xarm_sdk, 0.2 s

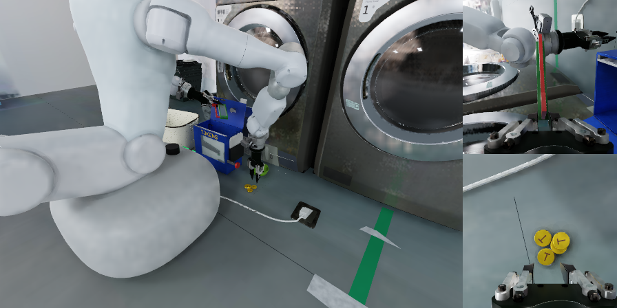R 399 -227 56, 0 0 -100, 27 96 0, 36. L 454 39 374, 26 -93 -25, 4 27 -96, 13. Camera -395 -740 728, 67 56 -49, 64 -77 0
right.set_servo_cartesian([399.1, -227.3, 55.6, 179.8, -0.1, 164.5])
right.set_gripper_position(314)
left.set_servo_cartesian([454.0, 39.0, 374.1, -104.8, 6.4, -165.9])
left.set_gripper_position(114)

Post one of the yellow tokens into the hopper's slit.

right.set_servo_cartesian([399.2, -227.4, 55.6, 179.8, -0.1, 164.4])
right.set_gripper_position(317)
left.set_servo_cartesian([453.1, 20.6, 370.5, -101.4, -10.6, -159.4])
left.set_gripper_position(0)
